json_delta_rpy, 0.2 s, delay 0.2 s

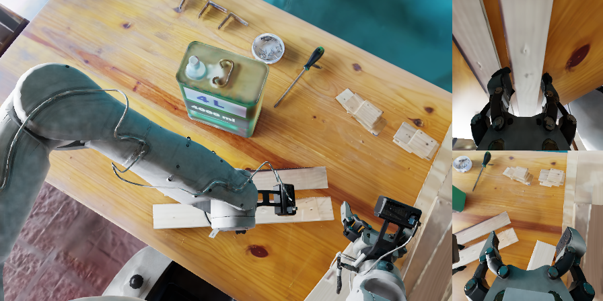R 452 -233 132, 79 15 -59, 16 -99 -3, 120. L 326 5 19, 6 -11 -99, -84 -54 0, 57. Camera 242 2 878, 22 13 -97, 50 -86 0

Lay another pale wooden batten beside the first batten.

{"left": {"position": {"x": -0.1, "y": -0.2, "z": -0.4}, "rotation": {"roll": 0.0, "pitch": 0.0, "yaw": 0.2}, "grip": 0.57}}
